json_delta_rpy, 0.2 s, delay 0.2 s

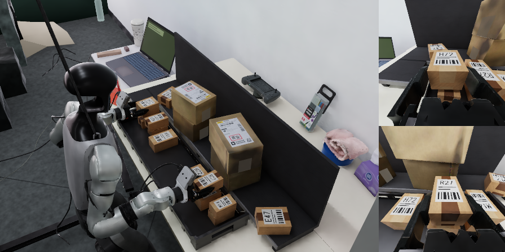R 292 -197 97, 99 6 -13, 7 -100 0, 48. L 266 302 95, 99 8 -10, 8 -100 2, 60. Camera -117 -874 994, 35 69 -64, 89 -46 -1

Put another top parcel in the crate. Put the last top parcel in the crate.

{"right": {"position": {"x": 0.6, "y": 0.1, "z": -5.9}, "rotation": {"roll": -0.1, "pitch": 0.1, "yaw": -1.1}, "grip": 0.45}, "left": {"position": {"x": -0.9, "y": 0.2, "z": -6.1}, "grip": 0.61}}
